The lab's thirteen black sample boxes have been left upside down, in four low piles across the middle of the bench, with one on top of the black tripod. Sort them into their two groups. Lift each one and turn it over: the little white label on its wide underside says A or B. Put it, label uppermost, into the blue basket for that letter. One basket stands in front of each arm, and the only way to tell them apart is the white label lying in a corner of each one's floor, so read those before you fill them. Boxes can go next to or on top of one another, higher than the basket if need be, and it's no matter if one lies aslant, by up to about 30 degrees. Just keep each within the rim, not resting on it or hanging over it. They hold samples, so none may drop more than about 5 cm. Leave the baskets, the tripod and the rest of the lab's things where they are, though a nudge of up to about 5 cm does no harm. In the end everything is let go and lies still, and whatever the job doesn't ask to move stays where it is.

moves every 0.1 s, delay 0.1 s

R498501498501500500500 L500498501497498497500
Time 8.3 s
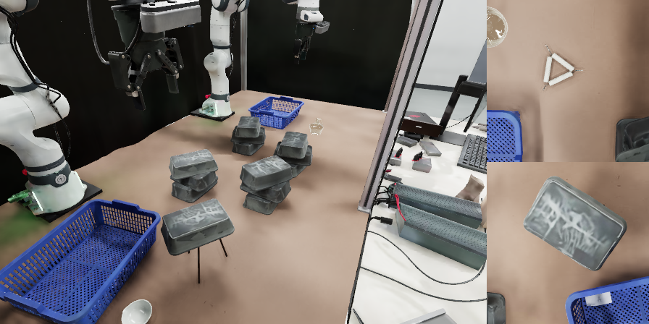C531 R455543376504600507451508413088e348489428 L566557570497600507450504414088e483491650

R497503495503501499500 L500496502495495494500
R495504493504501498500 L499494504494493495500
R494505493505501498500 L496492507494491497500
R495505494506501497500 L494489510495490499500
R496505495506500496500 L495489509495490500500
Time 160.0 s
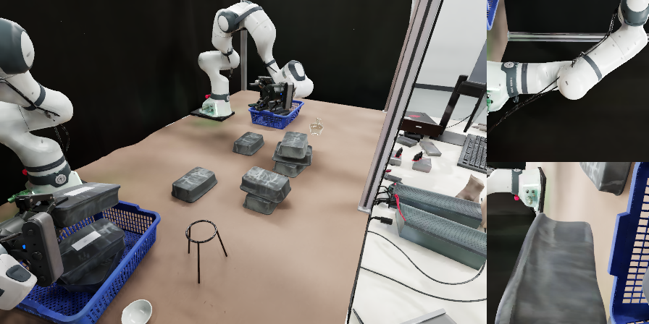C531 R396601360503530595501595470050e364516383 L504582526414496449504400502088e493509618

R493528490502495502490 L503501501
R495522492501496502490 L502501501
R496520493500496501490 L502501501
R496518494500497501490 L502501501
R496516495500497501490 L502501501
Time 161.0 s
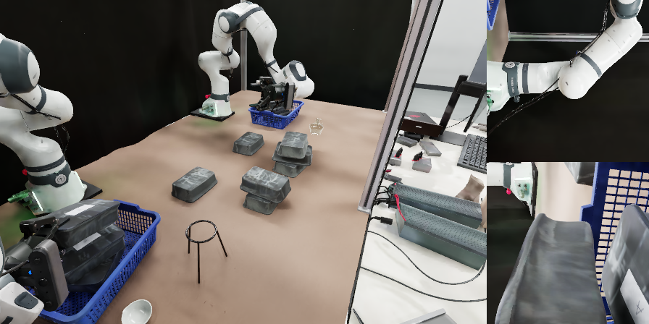C531 R395612359502529596501596471050e366523379 L505582527414496449504400502088e494510618

R497511496501497501490
R497508496501497501490
R497506496501497501490
R497505496500497501490
R497504497500497501490
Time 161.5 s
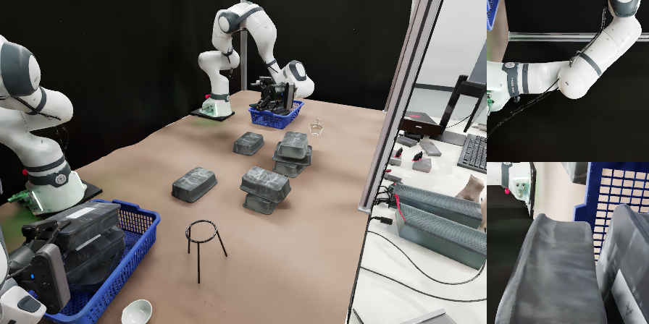C531 R395614359501529596501596471050e367524378 L505582527414496449504400502088e494510618

R497504497500497501490
R498504497
R498503498
R499502499
hold
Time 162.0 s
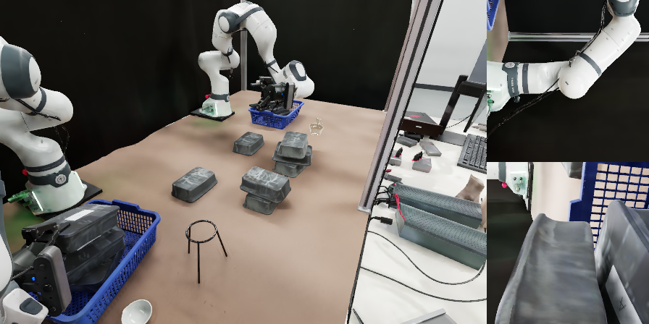C531 R395615358499530596501596470050e367525378 L505582527414496449504400502088e494510618

R499498500
R499497501
R499497501
R500497501
R500498501
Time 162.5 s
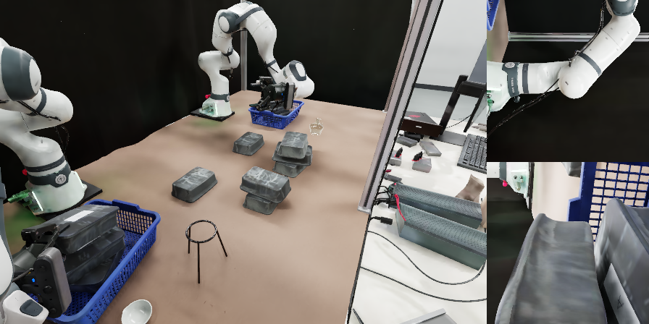C531 R394615358499529596501596471050e367526377 L505582527414496449504400502088e494510618

hold
L504501500500499500500e502499502
L516505500502494498500e506497508
L532511500505488496500e511493517
L550517501508481494500e516487528
L564518505510476493500e517481540
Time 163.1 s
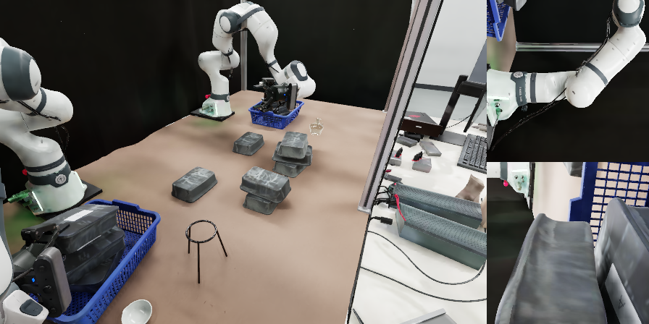C531 R394615358499529596501596471050e367526377 L516588526420503440498400498088e497509622

L573513512512472492500e514475550
L577509521514469491500e507470556
L575505528515469491500e498468558
L568502534515470491500e490468555
L558501535515473492500e485471548
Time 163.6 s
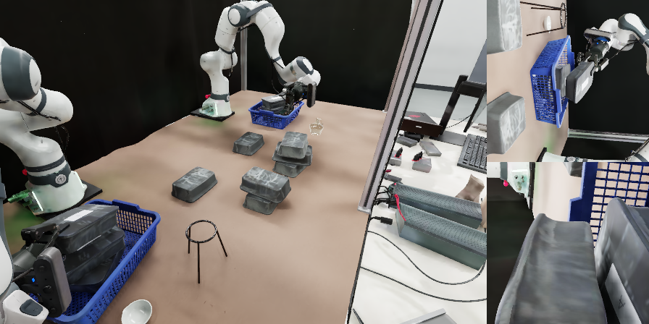C531 R394615358499529596501596471050e367526377 L549595534449523417488403480088e503504635

L544500532513478493500e482475538
L526499524510484496500e482481527
L508498514507490499500e484486517
L497498506505494501500
L493498502504497501500
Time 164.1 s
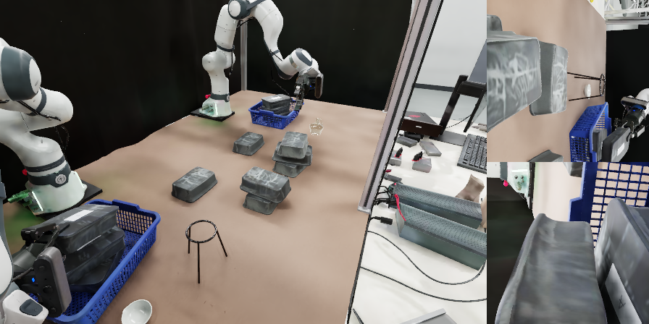C531 R395615358499529596501596471050e367525377 L560596541464532413485405471088e501500644

L493497501504497501500
L494496502503497501500
L494495502503497501500
L495495503
L498497503
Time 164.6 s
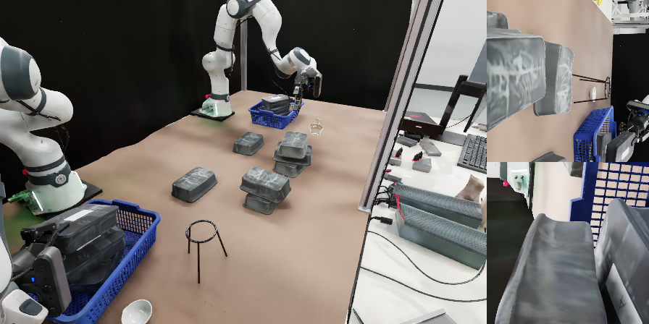C531 R395615358499529596501596471050e367525377 L559596541465535413487406468088e500498645

L500499502
hold
L501502499
L501502498
L501502497
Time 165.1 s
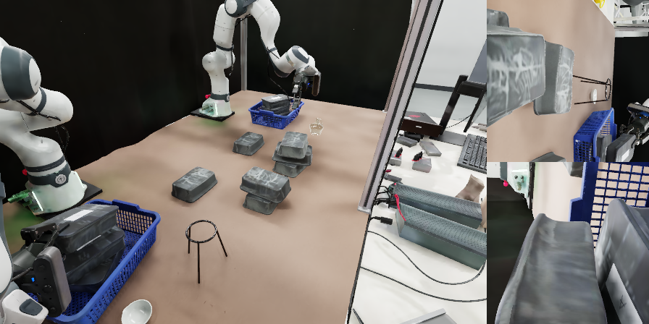C531 R394615358499529596501596471050e367525378 L558595542466535413487406467088e498497646

L501502498
L502502498
L502502498
L502502498
L502502498
R500504500495500500518 L501515495499496500500
R500507501489500500518 L499529492499491500500
R500511498485500500518 L497540489499487500500
R499510496482500500513 L494546488498485500500
R499508491481500500500 L492546489498484500500
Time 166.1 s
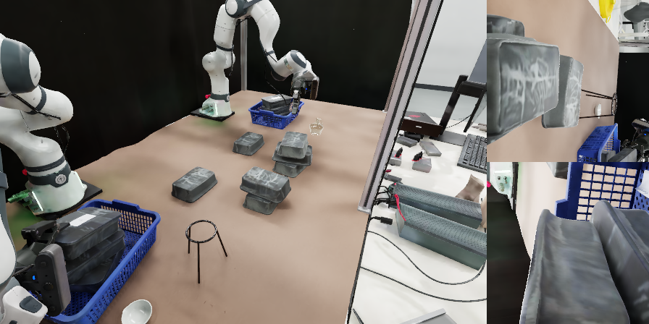C531 R395618357499541591501591459067e366520381 L558606539477535409493406466088e500499643

R498507487481500500500 L493545490498484499500
R498501483486500500500 L494544487499484499500
R497495481491500501500 L496543484499484498500
R498494481495500501500 L497537484499486498500
R498489477497500501500 L498531475499489498500
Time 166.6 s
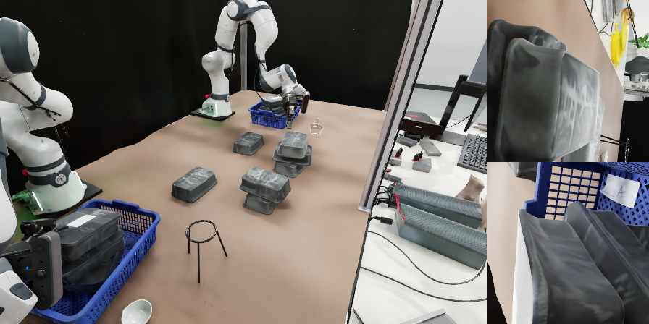C531 R395616353500553585502585447067e364514386 L555622533494534406500406466088e503503637

R500482472 L500526468499492498500
R500483475 L503516472499494498500
R500474477 L506511470500496498500
R500469480 L508507470500497498500
R500467483500501503500 L508505471500497498500
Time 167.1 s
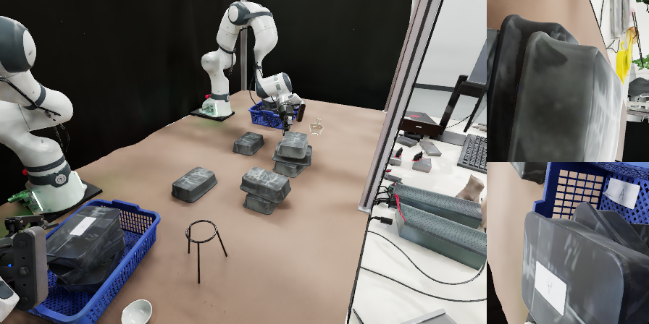C531 R395608349500554584503584446067e363513386 L554627525498534406501406466088e505507632

R500474485499501503500 L507504477499498498500
R500477487499501503500 L506504480
R500480488 L506505482
R500482489 L507504483500497499500
R500485488 L506504484500497499500
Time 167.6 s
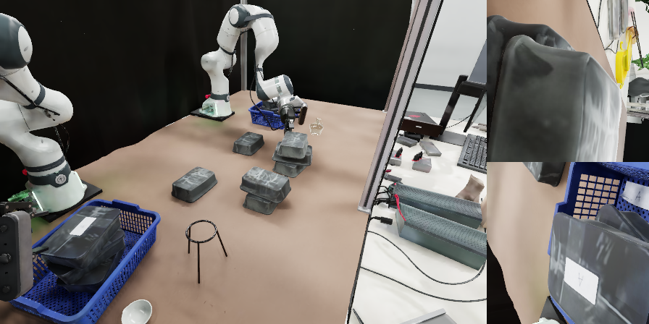C531 R395597347500554584503584446067e361512386 L554628517498534406500406466088e507510628

R499487489 L505503485
R499489489 L504503487
R499490490 L504503489
R500490490 L504503489
R500490490 L505502489
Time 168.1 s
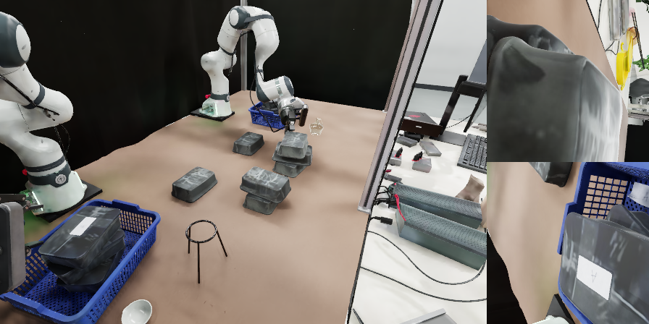C531 R395594346500554584503584446067e361511387 L554629514498534406500406466088e507512627

R500492490 L505502490
R500495490 L505502492
R500498491 L504502494
R499499491 L504502496
R499500492 L504501496
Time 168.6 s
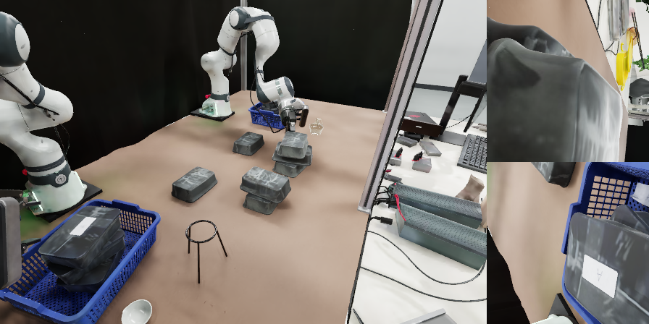C531 R395592345500554584503584446067e360511387 L555629513499534406500406466088e507513626

R500500492 L503501497
R500500492 L502501498
R501501494
R501503495
R501505497 L502500501
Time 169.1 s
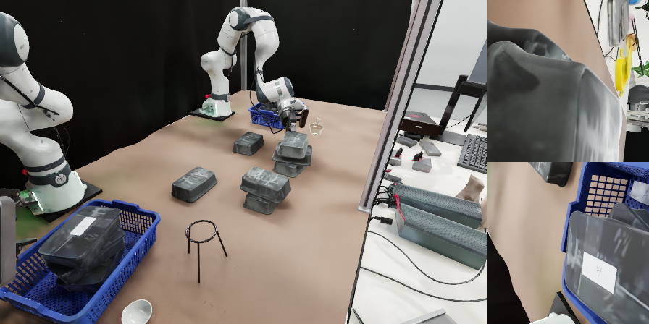C531 R395590344500555584501584445067e360512386 L555629512500534406501406466088e507513625

R500505498 L501500501
R500504499
hold
hold
R500497500
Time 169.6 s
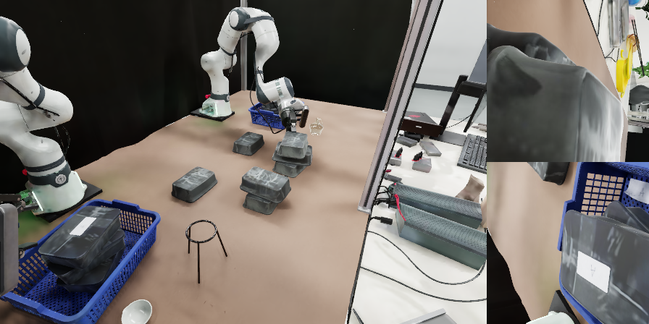C531 R395592343499554584500584446067e361513385 L556630512500534406500406466088e507513625

R500497501
R500498501
hold
R500499502
R500499502
R500499502
R500499502
R508499515501503499500 L500494500499500500460
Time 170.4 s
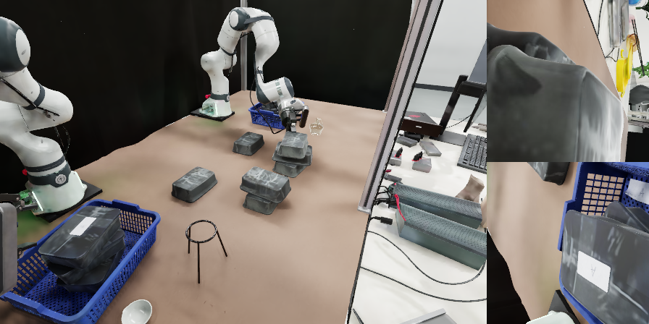C531 R395592343499554584500584446067e361513386 L556630512500534406500406466088e507513625

R515499528501506499500 L500489499499500500460
R518500533501507499500 L500487499500500500460
R525500541501510499500 L499482499500500500460
R529500546501512499500 L498480500500500500460
R527500543501512499500 L496483502501500501460
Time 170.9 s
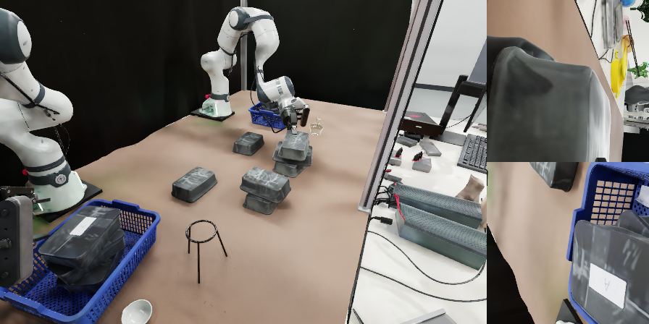C531 R399592351502552585498585448067e360509390 L557626510501532405499405468054e507512625

R527500545501513499500 L495484503502500502460
R528500547502514498500 L495484504502500503460
R526500542502513498500 L495485505503500503460
R525500541501512498500 L494474506503500503460
R525499540501513499500 L493462506503500502460
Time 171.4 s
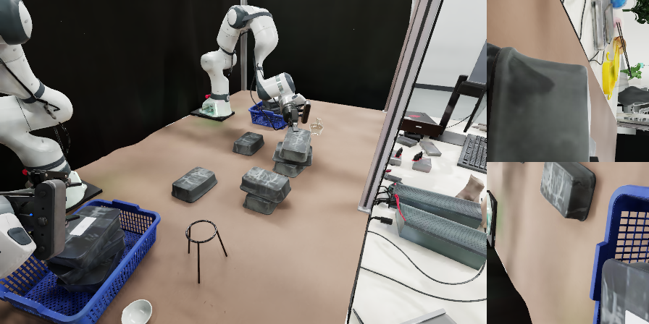C531 R408592366512550586493586450067e357501399 L558620509502532405500405468048e504509627

R526499541501513499500 L492450506502501502460
R526499542501513499500 L488444506502501505490
R527499542502513499500 L485442507503501507490
R526499542502514499500 L483445508503501509490
R527499543502514499500 L480454506503500513490
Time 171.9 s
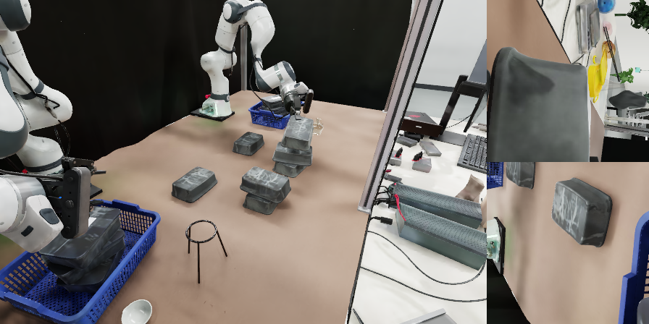C531 R415593378520548585489587453067e353496406 L557604507502531405505405469048e498504631

R528499545502515499500 L477463504503498517490
R525498540501514499500 L478475503503498516490
R525497541501514499500 L478483502504498518490
R526497542501514499500 L478488501504498519490
R523497537501513499500 L481490502504498518490
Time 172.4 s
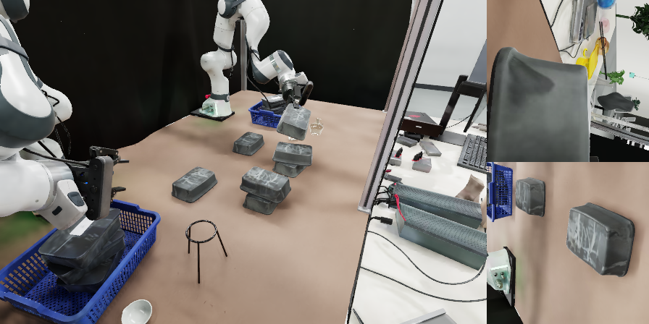C531 R424593394530546583484589456067e348492415 L551594505498532405529409469048e493499635

R524497539502514499500 L481489501504498518490
R525497541502515499500 L481488500504498519490
R523497536502514499500 L482488501504498517490
R523497538502513499500 L482487500504497517490
R524497540502514499500 L482486499504497518490
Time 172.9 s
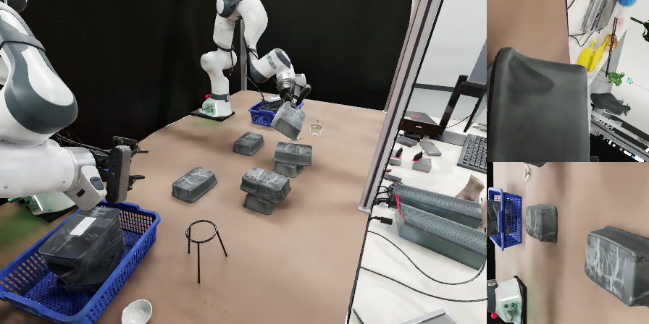C531 R431593406539544581481590460067e344489422 L547592503495532405548418470048e492498635

R522497535502513499500 L483487500504498516490
R522497537501514500500 L483486499505497517490
R523497538502514500500 L483486498505497519490
R520496534502513500500 L484487499505497517490
R520496536502513500500 L484486497505497517490
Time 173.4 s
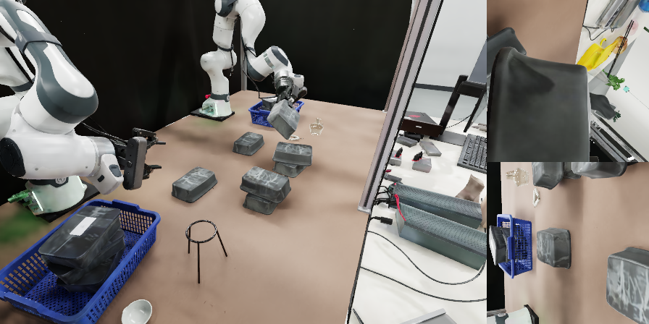C531 R440594420548542577479591464067e339488428 L541589500492533406568432471048e490498635

R521497537502514499500 L484486497505497518490
R519497532502513499500 L486486497505497516490
R518497534502513500500 L486486497505497517490
R520497535502514500500 L485485496505496518490
R518497531501513500500 L487486497505497516490
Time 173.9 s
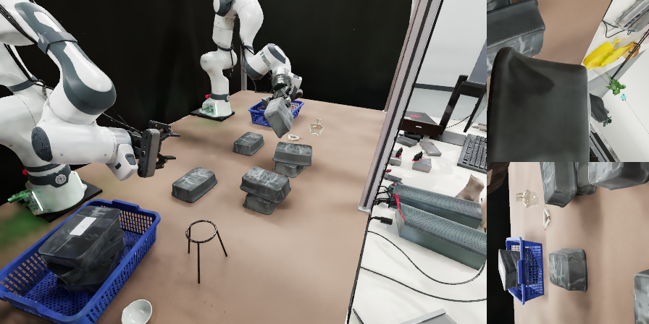C531 R449594434558539571476592468067e336487434 L536586497488533406584453473048e488497635

R517497534501513500500 L486486497505497516490
R518496535502514500500 L485486497506496517490
R515497530502512500500 L487487498505496516490
R515498531502512499500 L485486497506496516490
R516498529501512499500 L486486497506497516490
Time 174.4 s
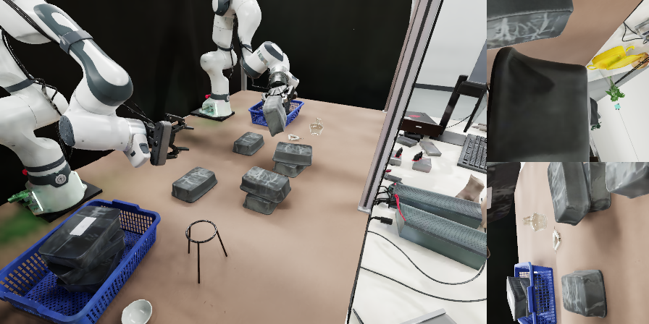C531 R456593447565538566474593473067e334487438 L531584494486534407593472476048e487497635

R515499527501512499500 L487486497506497515490
R508499518500509499500 L491488499505498510490
R506499514500508499500 L493489500504498508490
R506498509500508499500 L493490501504498508490
R507499509500508499500 L493491502504498507490
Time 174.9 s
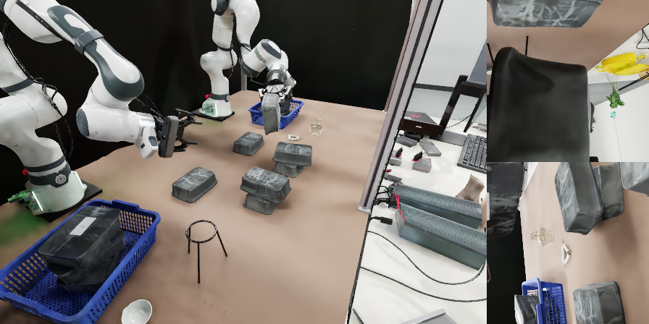C531 R461593456570536561473593476067e334487440 L528581492484534408597488478048e486496635

R506499509500507499500 L494491502504498506490
R506499508500506499500 L494491502504499505490
R506499506500506499500 L495490502504499505490
R507500505499506499500 L495490502504499504490
R507500505499506500500 L496491502504499504490
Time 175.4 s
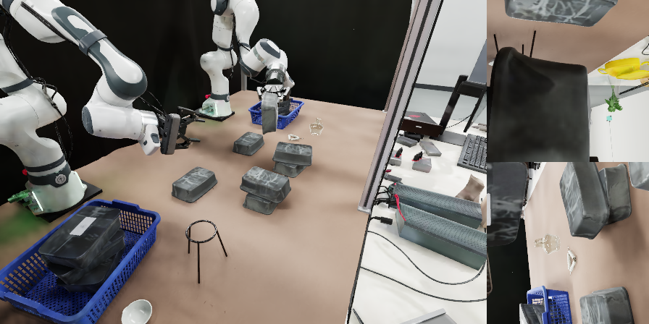C531 R463593461573535559473594478067e334487441 L526581491483535408598497480048e486496635

R508500505499506500500 L495491502504499503490
R507500503500505500500 L496492503503500502490
R506500500500505500500 L497492504503500501490
R505500498500504500500 L498493504
R505501497500504500500 L498493504
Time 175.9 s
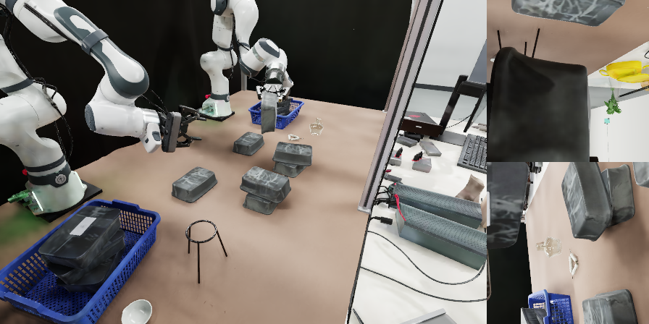C531 R464593463574535558473594478067e334487442 L526580491483535408598500481048e486496635

R504501497499504500500 L498493504
R504501497499504500500 L498493504
R503501498500503500500 L499493504
R503500499 L500494504
R502500499 L500498503
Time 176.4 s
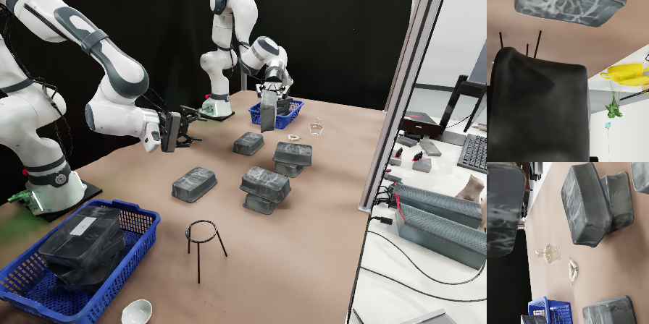C531 R465593462576535555472594479067e334487442 L525578491483537409598499481048e485496636

R501501499 L500501503
L500504503
L500504503
L500502502
hold
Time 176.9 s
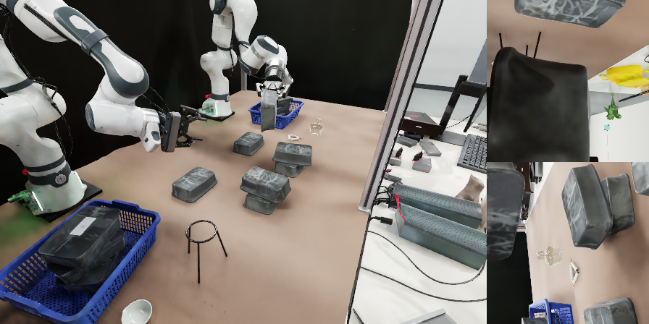C531 R465593462576535555472594479067e334487442 L525579492483537409598500481048e485495637

hold
hold
hold
R502505498500501500521 L502499514500501504490
R504508496500501500521 L505498529501501507490
R506511495500501500520 L508498540501501510490
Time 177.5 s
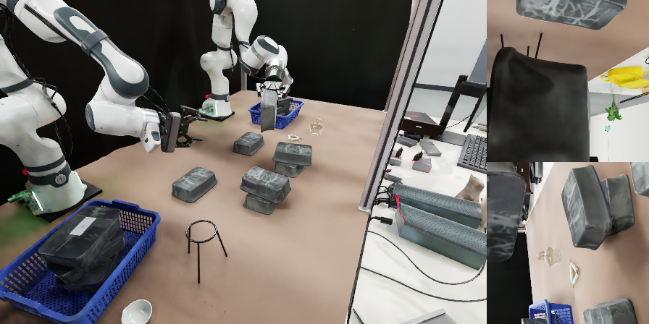C531 R465594462576535554472594479081e335487441 L526579494481538409598502481048e484495638

R507512494500501501507 L510496549501500511490
R509512494 L509495552501500512490
R510511494501501500500 L506495550502501512490
R510510493 L505495550502501512490
R510510493501502499500 L506494549502501512490
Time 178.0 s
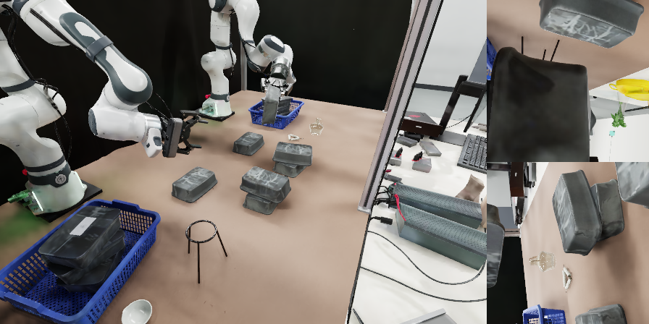C531 R466598460576536553471593479088e340488440 L530579512475537411596517480048e481491646

R510509493 L506494547502500512490
R510509493 L507494547502500512490
R510509493501501499500 L507494547502500512490
R510508492 L508494545502500511490
R510508492501502499500 L508493545502500511490
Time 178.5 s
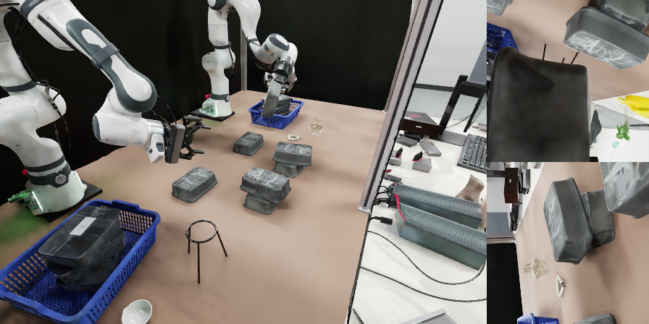C531 R469603458577537552470593479088e345488438 L533579530468536412592533480048e478489653

R510508492502502498500 L509493545502501511490
R510508493502502498500 L508493544502501511490
R510508493 L509493544502500511490
R510508492 L510494545503500511490
R510508492502501498500 L510494543503500511490
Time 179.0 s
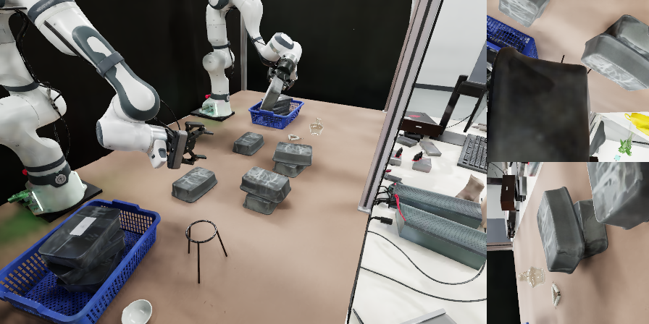C531 R471607457578537550469593479088e351489436 L537579548462536415586547481048e477488657

R510508492502502498500 L510493544503500511490
R510508492 L511493544503500511490
R510508493 L510494542502500510490
R510507493501501499500 L511494542503500510490
R510507492501502499500 L511495543503500510490
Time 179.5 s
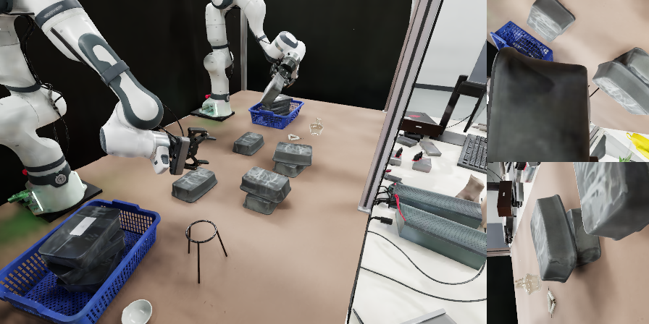C531 R473612454579537549469593480088e356491434 L540579565456535418578560484048e478488661

R510507492 L512495541503500510490
R510508492 L514495541503500510490
R510508492502502498500 L516496541504501510490
R510508492502502498500 L517497540504501510490
R509508492502502498500 L519498540504501510490
